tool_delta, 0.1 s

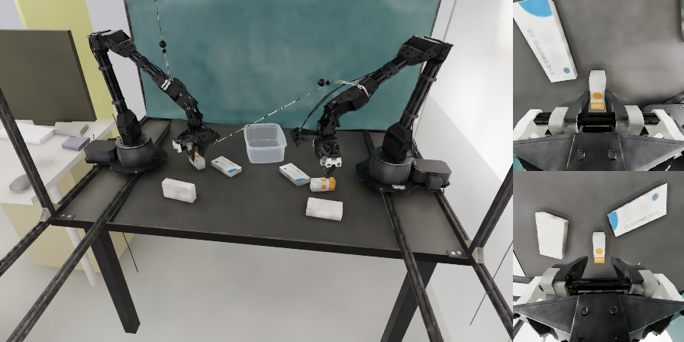R 223 587 889, 0 100 0, -12 0 99, 47. L -222 630 1033, -1 100 0, -82 -1 -58, 23. Camera 665, 0 55 83, 100 0 0

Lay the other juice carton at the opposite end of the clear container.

R500500500500500500499 L501482462504500491477
